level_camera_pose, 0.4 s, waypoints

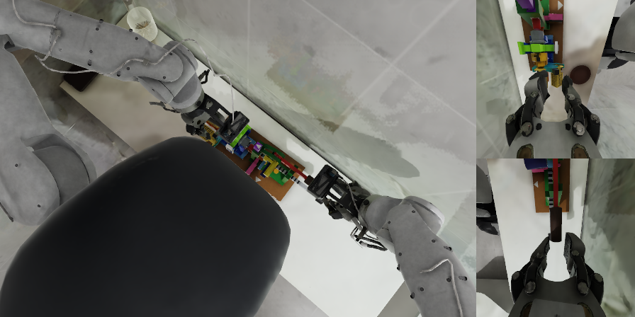R 221 835 68, -37 87 34, 62 -4 78, 28. L -68 839 230, 27 94 -21, -61 0 -79, 25. Camera 994, 0 98 18, 100 0 0
R555709267463587534562496578028 L483710307527594479439500421025

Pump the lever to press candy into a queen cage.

R553713269463587533562496579028 L483710307527594479439500421024
